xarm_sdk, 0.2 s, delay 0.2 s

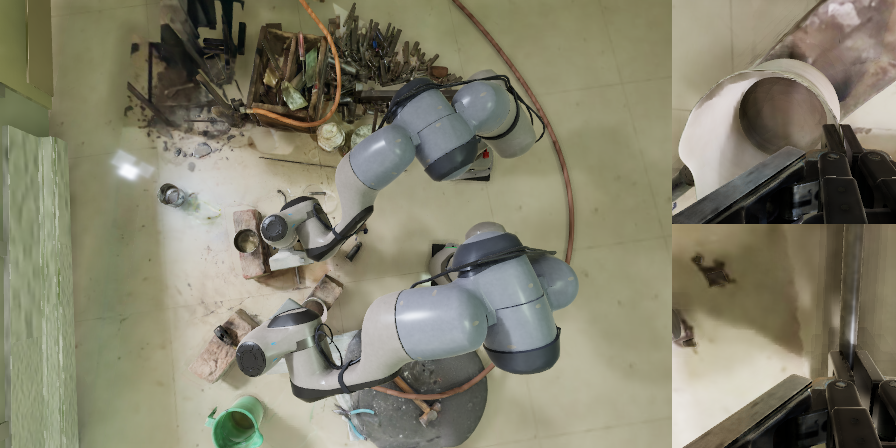R 576 150 27, 2 3 -100, 97 26 3, 9. L 504 386 182, -16 -8 -98, 96 24 -18, 5. Camera 408 217 1141, 1 -12 -99, -100 -7 0
right.set_servo_cartesian([576.2, 149.7, 26.5, 178.5, -1.1, 105.1])
right.set_gripper_position(89)
left.set_servo_cartesian([504.5, 385.6, 181.6, -169.8, 2.0, 104.3])
left.set_gripper_position(47)

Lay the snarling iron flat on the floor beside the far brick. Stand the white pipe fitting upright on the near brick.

right.set_servo_cartesian([582.7, 152.8, 19.6, 177.1, -0.3, 104.1])
right.set_gripper_position(2)
left.set_servo_cartesian([507.6, 391.3, 173.6, -170.5, -0.3, 104.8])
left.set_gripper_position(0)
